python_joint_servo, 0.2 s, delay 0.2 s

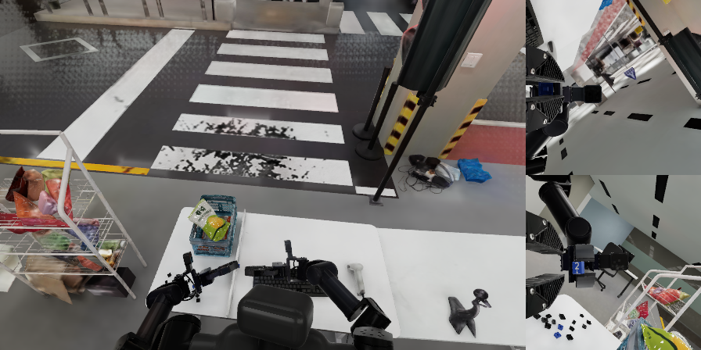R joints -33 -23 50 -77 -66 35 51, 378 108 224, -10 100 -2, 61 4 -79, 23. L joints 2 39 -11 -84 69 28 -66, 397 166 236, 37 -91 19, -61 -8 79, 15. Camera -101 31 1332, 69 3 -72, 6 -100 2
right.servo_j([-0.569, -0.408, 0.869, -1.338, -1.144, 0.615, 0.890])
right.gripper.move(0.023)
left.servo_j([0.027, 0.676, -0.186, -1.466, 1.206, 0.486, -1.157])
left.gripper.move(0.015)

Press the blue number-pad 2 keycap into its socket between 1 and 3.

right.servo_j([-0.576, -0.399, 0.873, -1.325, -1.142, 0.609, 0.909])
right.gripper.move(0.024)
left.servo_j([0.033, 0.667, -0.179, -1.480, 1.222, 0.494, -1.156])
left.gripper.move(0.000)
